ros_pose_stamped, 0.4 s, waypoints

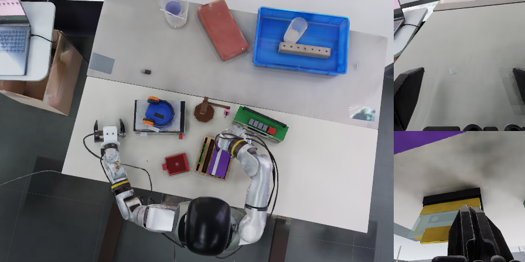R 260 -139 62, -20 -44 -88, 90 -43 1, 0. L 310 410 31, 87 32 -36, 24 -94 -25, 81. Camera 106 41 1333, 16 2 -99, 14 -99 0
right_pose: {position: {x: 0.2596, y: -0.1387, z: 0.0621}, orientation: {x: 0.820, y: 0.515, z: -0.210, w: 0.135}}
right_gripper: {position: 0.0000}
left_pose: {position: {x: 0.3100, y: 0.4101, z: 0.0310}, orientation: {x: -0.825, y: -0.035, z: -0.538, w: 0.173}}
left_gripper: {position: 0.0812}

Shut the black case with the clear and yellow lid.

right_pose: {position: {x: 0.2533, y: -0.1628, z: 0.0694}, orientation: {x: 0.819, y: 0.514, z: -0.215, w: 0.138}}
left_pose: {position: {x: 0.3100, y: 0.4102, z: 0.0310}, orientation: {x: -0.825, y: -0.036, z: -0.538, w: 0.173}}
